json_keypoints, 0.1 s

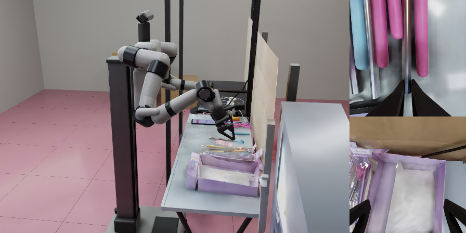R 467 -346 241, 55 1 -83, 0 -100 -1, 89. L 433 347 16, 30 -4 -95, -12 -99 1, 8. Base. Camera 371 -1763 828, -10 93 -34, 99 11 0
{"right": {"points": [401.3, -346.7, 340.9, 467.4, -291.0, 241.3, 467.5, -400.3, 240.3]}, "left": {"points": [396.5, 352.5, 130.1, 430.8, 333.1, 15.9, 434.3, 361.1, 15.6]}, "base": [0.0, 0.0, 0.000]}

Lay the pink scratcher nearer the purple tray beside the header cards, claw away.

{"right": {"points": [401.3, -346.8, 341.1, 467.5, -291.2, 241.5, 467.5, -400.5, 240.5]}, "left": {"points": [396.2, 349.7, 156.1, 431.6, 332.3, 42.2, 434.4, 354.8, 41.8]}}
